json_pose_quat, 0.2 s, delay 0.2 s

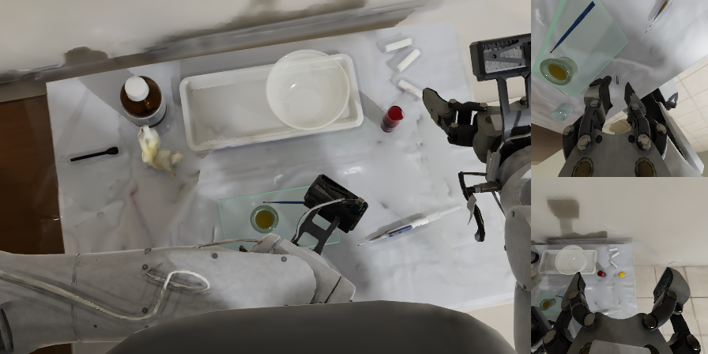R 460 -243 184, 82 12 -56, 14 -99 0, 121. L 259 -44 31, 13 -9 -99, -57 -82 0, 20. Camera 184 5 997, 21 -1 -98, -3 -100 0
{"right": {"position": [0.460, -0.243, 0.184], "rotation": [0.034, -0.881, -0.061, -0.467], "gripper": 0.121}, "left": {"position": [0.259, -0.044, 0.031], "rotation": [0.023, 0.951, -0.299, 0.077], "gripper": 0.020}}

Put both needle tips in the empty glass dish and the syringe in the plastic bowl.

{"left": {"position": [0.261, -0.042, 0.019], "gripper": 0.019}}
